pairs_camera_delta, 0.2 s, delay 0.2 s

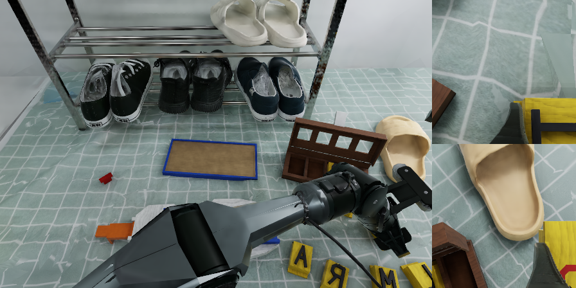R 437 2 482, 32 31 90, 78 45 -43, 35. L 338 163 533, 61 45 66, 20 71 -67, 58. Camera 527, 0 -69 -72

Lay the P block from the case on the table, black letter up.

R: position x=+0 y=+0 z=+0 grip=-35 | L: position x=-2 y=-13 z=-9 rotation rx=-0.3 ry=-0.3 rz=-0.5 grip=-1
